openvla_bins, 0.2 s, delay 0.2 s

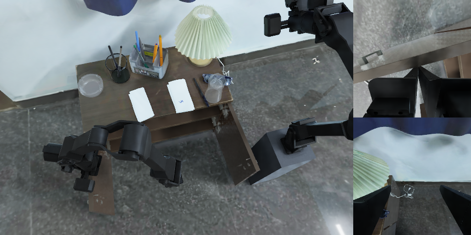R 342 -324 821, -19 -43 88, 97 -24 9, 86. L -297 188 929, -1 40 91, 13 -91 40, 0. Camera 900, 1 -41 -91

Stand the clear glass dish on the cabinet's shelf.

128 128 128 128 128 128 254 130 125 121 128 128 128 0
